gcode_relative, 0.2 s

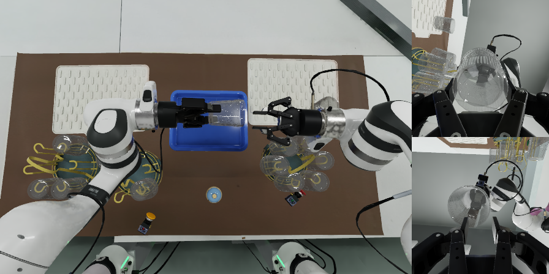R 558 -155 313, 6 100 -3, -100 6 -5, 39. L 577 -43 305, 1 -100 -7, 22 -7 97, 68. Camera 449 -1 856, 12 -2 -99, -1 -100 2

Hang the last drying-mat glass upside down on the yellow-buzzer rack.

T1 G91 G1 X3.0 Y-21.8 Z-5.7 A-4.8 B-0.2 C-0.1 S39.6
T2 G91 G1 X-11.9 Y18.2 Z-0.8 A4.7 B-1.1 C-1.3 S27.9
